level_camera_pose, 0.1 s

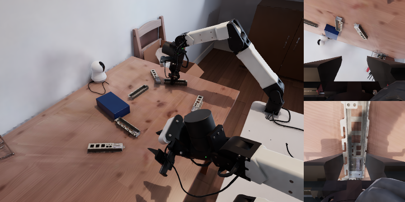R 113 613 943, -15 99 1, -12 -1 -99, 35. L 11 458 383, -68 50 53, -45 29 -85, 53. Camera 628, 0 62 78, 100 0 0
R528653486485599501488499401035 L503614346432550553455529415053

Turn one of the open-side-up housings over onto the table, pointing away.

R528652486485599501488499401000 L503615351443560555460538417052
